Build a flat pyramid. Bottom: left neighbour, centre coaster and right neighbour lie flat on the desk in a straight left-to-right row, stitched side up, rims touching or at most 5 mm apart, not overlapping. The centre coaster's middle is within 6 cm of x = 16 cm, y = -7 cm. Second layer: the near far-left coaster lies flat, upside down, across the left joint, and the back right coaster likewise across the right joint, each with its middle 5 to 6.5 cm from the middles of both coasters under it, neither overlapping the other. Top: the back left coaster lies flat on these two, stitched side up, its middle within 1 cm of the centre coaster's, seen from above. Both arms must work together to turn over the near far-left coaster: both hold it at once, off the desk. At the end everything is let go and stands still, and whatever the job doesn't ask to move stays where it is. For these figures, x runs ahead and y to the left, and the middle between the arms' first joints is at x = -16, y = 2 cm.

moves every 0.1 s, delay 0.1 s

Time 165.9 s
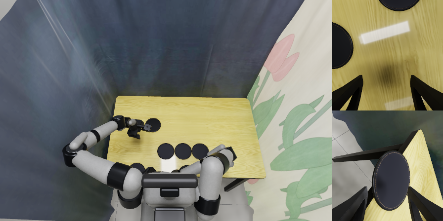C559 R455805316421560513452426548051e567737326 L452784376527596491475498403060e404687313

hold
R499510500
R498520501
R495523502
R488515502
R482505501
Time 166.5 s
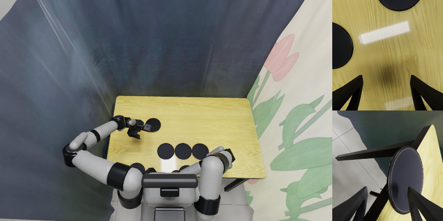C559 R455813316422561512451428548051e566741325 L452784376527596491474498403060e404687313

R481502501e489513497
R480500501e489512497
R482501501
R489494500499500501488
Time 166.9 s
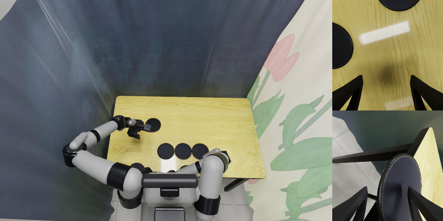C559 R448814317421560513452427548051e562745324 L452784376527596491474498403060e404687313

R494485501500500501488
R497481502500500500482
R498480502500500500489
R500484504501501499484
